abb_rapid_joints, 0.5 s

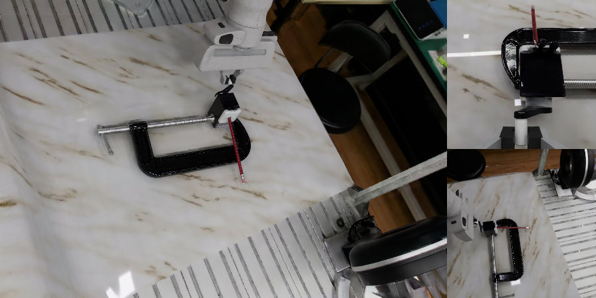R joints 30 22 -5 -155 30 199 46, 431 110 87, 38 -3 -92, -10 -100 -1, 11. Camera 811 -410 773, -25 51 -82, 40 83 39
MoveAbsJ [30.0,22.1,-5.0,-155.0,30.3,199.1,45.7], vmax, fine, tool0;
g_MoveTo 10.5;

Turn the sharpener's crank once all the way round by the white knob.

MoveAbsJ [28.1,30.9,-2.6,-151.0,26.3,203.8,50.7], vmax, fine, tool0;
g_MoveTo 9.1;
